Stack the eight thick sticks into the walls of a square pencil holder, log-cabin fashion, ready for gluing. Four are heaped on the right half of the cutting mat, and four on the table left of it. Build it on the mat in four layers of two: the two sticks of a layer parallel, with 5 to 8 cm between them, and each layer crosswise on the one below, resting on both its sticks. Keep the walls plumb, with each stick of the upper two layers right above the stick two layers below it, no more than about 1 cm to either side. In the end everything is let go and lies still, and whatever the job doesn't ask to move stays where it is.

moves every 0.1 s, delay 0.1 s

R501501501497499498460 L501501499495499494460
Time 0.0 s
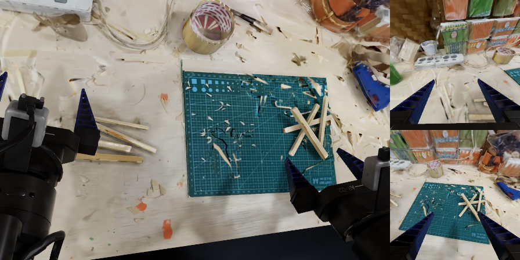C567 R602653283483557580598501521104e626590166 L496655303512529595599500487104e482605176

R501501501495497496460 L502501498489498488460
R502498504495496495460 L502499499487498487460
R503500504494496495460 L502499499488498488460
R504499505494496496467 L503499498488497488468
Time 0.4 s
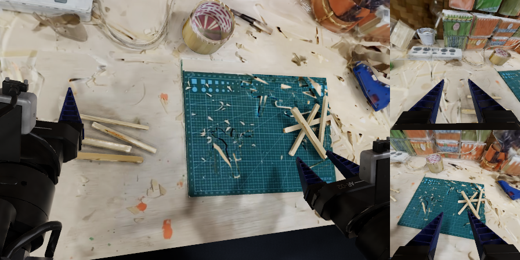C567 R603655283483565574597497524051e629592169 L497657302515542590598482492050e481605176

R504500505495496496483 L503499497487496488484
R504500505495496496495 L504499497487495488500
R503501505494496496500 L505499498487494489500
R505500507494495496500 L506500497487493489500e497507512
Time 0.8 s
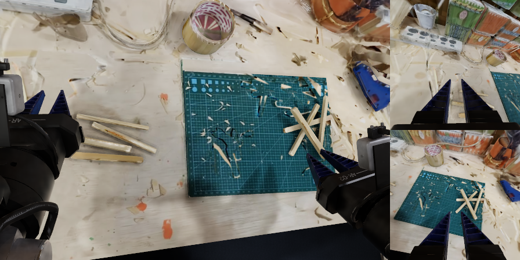C567 R605656284483572567595494530026e634597176 L499658300519556581593464504027e481607179

R505500507494495496500 L506499497487493490500e491506514
R506500507495496496500 L507501495486494491500
R505501506495496496500 L507500496486493491500
R506503506494496496500 L507500496487491492500
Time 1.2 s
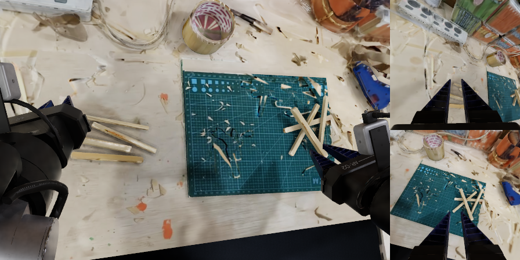C567 R606656286483579559592492537026e640601186 L501659297520569570585452522027e480610185

R506502507494495497500 L507500496487491492500e492507520
R507502507494495497500 L508501495486491492500e485505522
R508502507494495496500 L507502494486491495500
R507502507494495496500 L509501495486490495500
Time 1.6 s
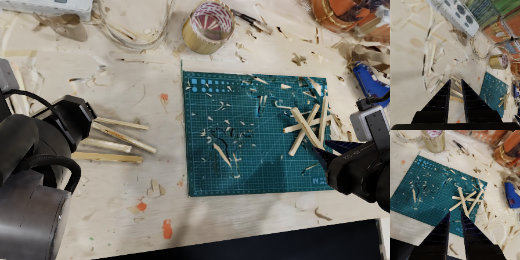C567 R609657288483585550589491544026e645603196 L504661294520580557574450544027e479613193

R506502507494495496500 L510501495487489495500e496506526
R506503506494495497500 L507502496487488496500e491504527
R506502506494495497500 L507504493486490497500
R507502506494495497500 L508502495486488498500
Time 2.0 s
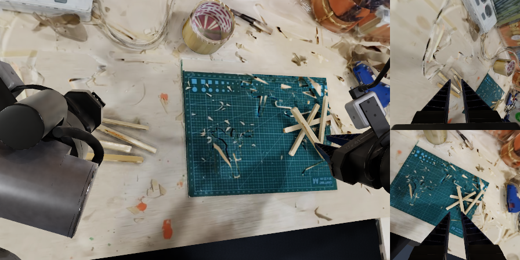C567 R611659290484590541585491552026e649604207 L507662291518589542561456566027e479616203

R506502507494495497500 L507502495487487498500e500504529
R506502506494495497500 L508502495487487499500e495501529
R505502505494495498500 L504503495487488501500
R503501502496497499500e510492515 L505501499493494500500
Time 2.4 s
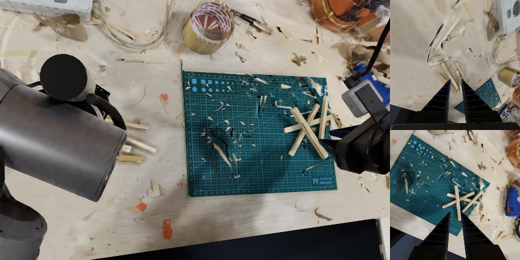C567 R613659292485594532581493558026e651603217 L510663289513595527545470584027e479618214

R503501502496497499500e512490515 L504501498493493501500e494498517
R503502502495496498500 L503502496491490502500e486495524
R503501503496497498500 L503501498493493502500
R502501502496496499500 L502502497492491503500
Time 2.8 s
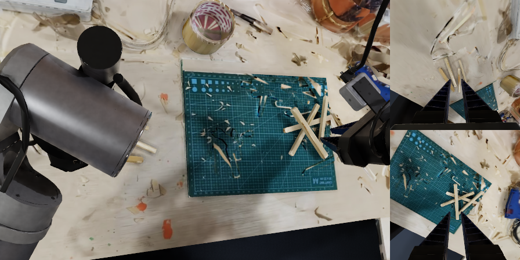C567 R614660293486596525578495562026e654601224 L512663288510598517534480592027e477617223

R503502502494495499500e510488520 L502502496489487504500
R503502502493495498500e512485524 L500502498489487506500e472475546
R503501502494494498500 L500501499490487507500
R501500501496497499500 L499501501495493504500
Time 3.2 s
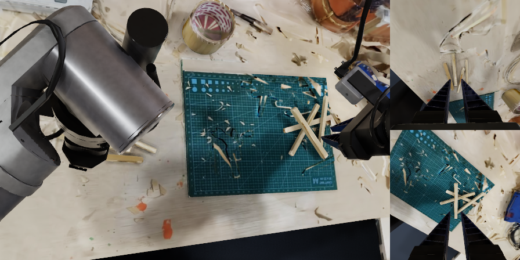C567 R615660293486598516573499568026e657597231 L513664286503600503516497599027e467610237

hold
hold
hold
hold
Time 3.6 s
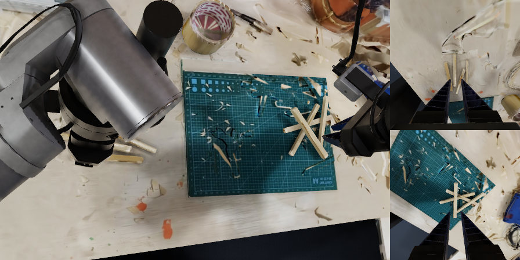C567 R615660293487598514572500569026e656597234 L513664286500600500512500599027e466607242

R500514499498502498500 L494514499500502501492
R501527498495505495500 L489528499499503501492
R500520498496504497500 L490521497e486492500
R500515500e503495505 L496516499e488490505
R501518501e505495503 L499518502
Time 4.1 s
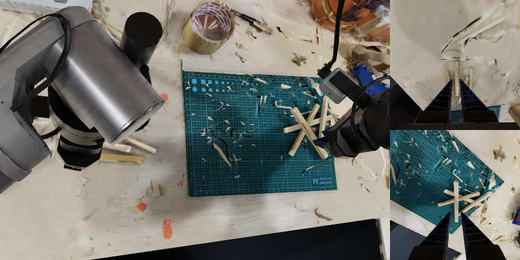C567 R615668293491599510575500566026e654599235 L511672286500600499515501599019e463606240

R502516499 L499516499
R501510500 L499510499
R500505500500500500473 L501505500500500500481e495494505
R501502500500500500473 L502502499500500500481e493492507
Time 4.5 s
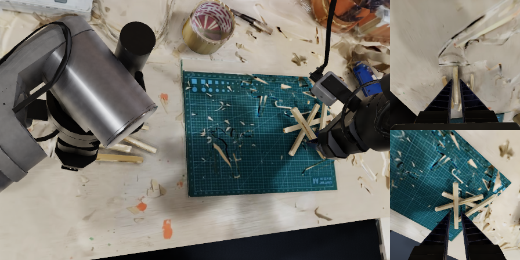C567 R615673293491599510576500565020e654598236 L510677286500600499515501599014e462605241

R501501500500499499487 L499500500500501500493
R501500500500499499492 L499500500500501500493
R501494500500500500492e506493503 L500494500500500500493
R501489500500500500492e508490504 L500488500
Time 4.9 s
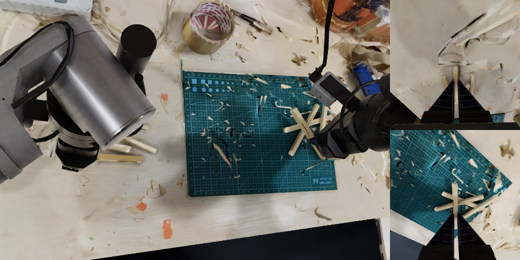C567 R615673293491599509575500566009e655598236 L510677286500600499515501599009e460603243

R501480502 L500479502e491487511
R499475500 L500474502e489483515
R500483502 L501483502
R500494502 L501495500
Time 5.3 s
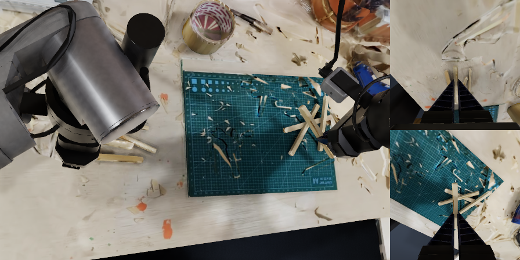C567 R615666293491599509575500566009e657595238 L510669286500600499514501599009e457599246

L500500499
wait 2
R492499500499506500492
R483500499498513499492
R471501498498513499492
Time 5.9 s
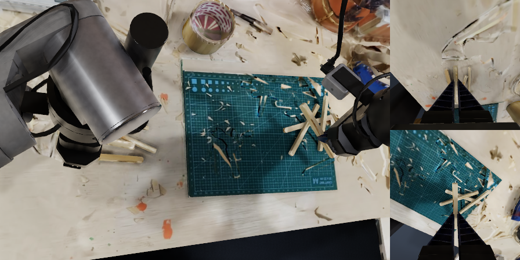C567 R613665292493599509580501560009e656595240 L510669286500600499515501599009e457599247

R465500497498512499492e484505522 Le494490508
R475500498499508499492e493496520 Le493487510
R476500499499506499492 L500499502
R470500497498509499492
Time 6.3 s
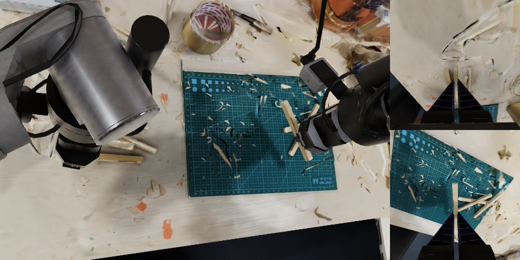C567 R602665291495600507589501546009e649598247 L510669286500600499515501599009e455596248

R469500497498508500492
R472504498498509499492e485498520
R469507498498512499492e483497523 Le496491506
R478505498499507499491 Le495490507
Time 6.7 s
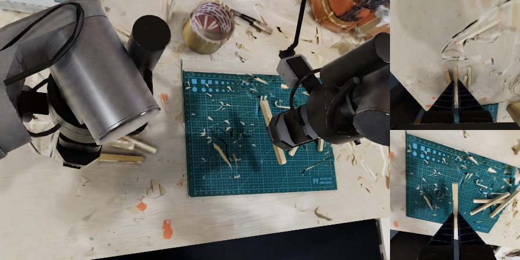C567 R589666290497600505595501532009e641600253 L511669286500600499515501599009e455595249

R483510498498508499491 L498500501
R482517499498513499491e485501511
R483516498497514499491e488498512 L500499500500508500493
R491511498497513498491 L500499500500516500492
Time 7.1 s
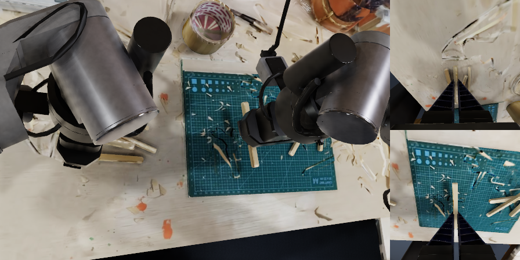C567 R581670289499600502599501516009e635601257 L510669286500600499517501598009e454593251

R495511499498508499491 L499499501501518500493
R499513500 L499499501500517500493
R501510500e504493506 L508499502500518500493e505493513
R500507499e506491508 L517500504501518500493
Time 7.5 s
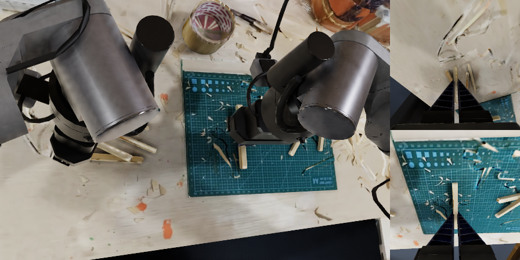C567 R579674289500600500600500506009e632601259 L511668286500600499542501591009e455591253

R502502501501499499514 L527500504500518500493
R501500499500499500514 L534500505500517500493
R500499500500500500511 L522500504500510501493
R500492500 L521501504500510501493
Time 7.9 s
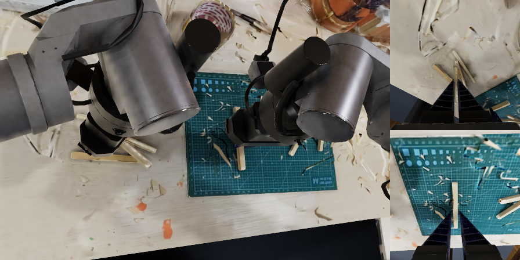C567 R579675288500600500600500507020e634599261 L522668287500600500562500578009e462591260

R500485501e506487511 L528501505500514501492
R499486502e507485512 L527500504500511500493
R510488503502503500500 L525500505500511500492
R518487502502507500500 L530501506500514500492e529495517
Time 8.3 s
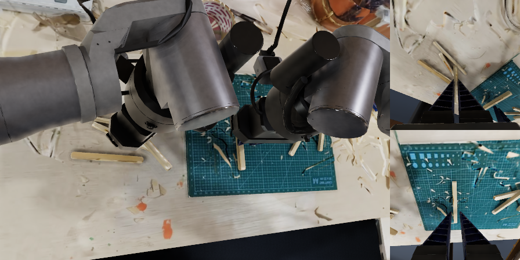C567 R580670289500600501600500505021e636595264 L532668289500600500575500567009e472592266

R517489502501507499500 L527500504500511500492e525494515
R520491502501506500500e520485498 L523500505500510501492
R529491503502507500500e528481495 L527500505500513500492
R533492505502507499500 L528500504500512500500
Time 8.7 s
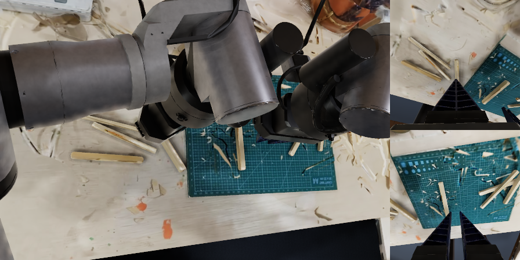C567 R588666290501600503600500495021e643591262 L543668291500600500585500552000e482590271

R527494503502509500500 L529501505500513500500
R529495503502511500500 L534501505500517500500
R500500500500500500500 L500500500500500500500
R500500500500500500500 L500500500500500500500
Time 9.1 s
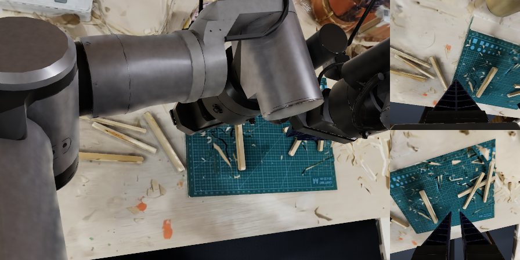C567 R599664292502600505599499483021e652586258 L554668293500600500593500536000e494589274

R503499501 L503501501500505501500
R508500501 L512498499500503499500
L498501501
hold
